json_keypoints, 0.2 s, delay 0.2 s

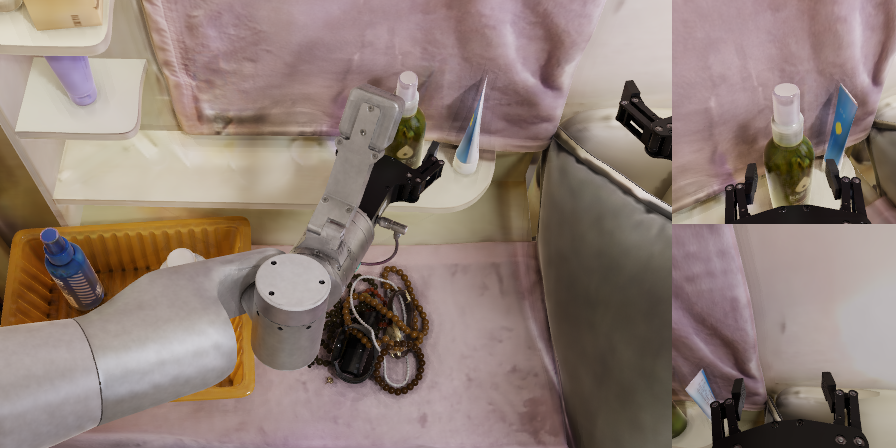R 570 -228 329, 96 12 -26, 13 -99 0, 71. L 608 2 195, 88 -37 -30, -39 -92 0, 65. Camera 120 56 894, 49 1 -87, 2 -100 0
{"right": {"points": [454.5, -242.4, 359.3, 563.7, -182.7, 328.4, 575.3, -272.5, 328.7]}, "left": {"points": [502.5, 46.9, 231.6, 591.1, -37.1, 195.1, 624.3, 41.5, 194.9]}}

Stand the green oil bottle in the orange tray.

{"left": {"points": [515.2, 42.4, 228.0, 612.0, -22.4, 191.4, 629.4, 19.4, 191.3]}}
